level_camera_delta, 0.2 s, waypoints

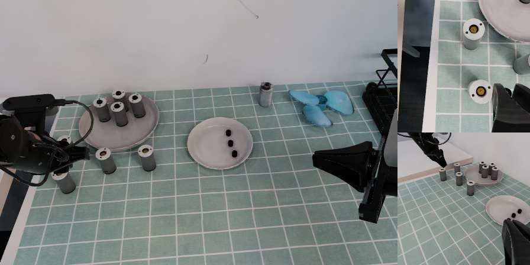R 154 372 281, -82 32 48, 51 1 86, 0. L -275 475 373, -3 87 50, 100 0 6, 11. Camera 566, -4 74 67, 100 5 0

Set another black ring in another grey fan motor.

R500501500499499500500 L482510499500495500494
